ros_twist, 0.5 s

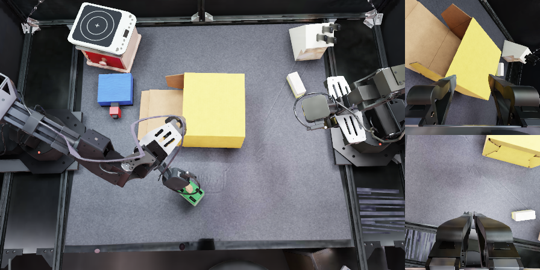R -35 -274 237, -4 25 -97, 98 19 1, 0. L -22 76 219, 63 -41 -66, 30 -66 69, 48. Camera -285 9 1010, 29 0 -96, -2 -100 -1

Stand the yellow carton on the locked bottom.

right_twist: {linear: {x: 0.000, y: 0.001, z: 0.001}, angular: {x: 0.01, y: 0.00, z: 0.00}}
right_gripper: {position: 0.000}
left_twist: {linear: {x: 0.048, y: 0.022, z: -0.002}, angular: {x: 0.28, y: -0.57, z: -0.33}}
left_gripper: {position: 0.045}
